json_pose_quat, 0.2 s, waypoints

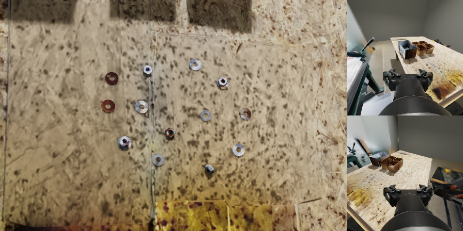R 307 -452 269, 76 30 -58, 39 -92 4, 103. L 304 446 263, 75 -33 -57, -41 -91 0, 103. Camera 148 199 700, 31 -26 -91, -9 -97 25
{"right": {"position": [0.307, -0.452, 0.269], "rotation": [0.075, -0.870, -0.187, -0.450], "gripper": 0.103}, "left": {"position": [0.304, 0.446, 0.263], "rotation": [0.097, 0.867, -0.184, 0.453], "gripper": 0.103}}

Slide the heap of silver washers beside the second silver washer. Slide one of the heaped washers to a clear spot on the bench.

{"left": {"position": [0.309, 0.444, 0.261], "rotation": [0.095, 0.867, -0.198, 0.448]}}
